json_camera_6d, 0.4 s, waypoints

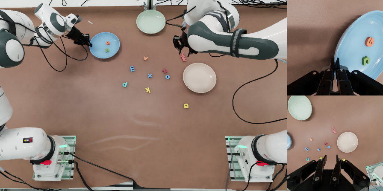R 198 -206 885, 1 33 94, 93 33 -13, 39. L -350 -330 1194, 49 29 82, 87 -15 -47, 6. Camera 1044, -2 -33 -94
{"right": {"position": [0.198, -0.206, 0.885], "rotation": [0.356, -0.884, 0.303, 0.934, 0.331, -0.130], "gripper": 0.039}, "left": {"position": [-0.350, -0.330, 1.194], "rotation": [0.008, -0.946, 0.325, 0.872, -0.153, -0.466], "gripper": 0.006}}

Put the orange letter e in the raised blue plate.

{"right": {"position": [0.198, -0.206, 0.885], "rotation": [0.356, -0.885, 0.299, 0.934, 0.332, -0.129], "gripper": 0.039}, "left": {"position": [-0.353, -0.329, 1.196], "rotation": [0.015, -0.944, 0.328, 0.879, -0.144, -0.455], "gripper": 0.000}}
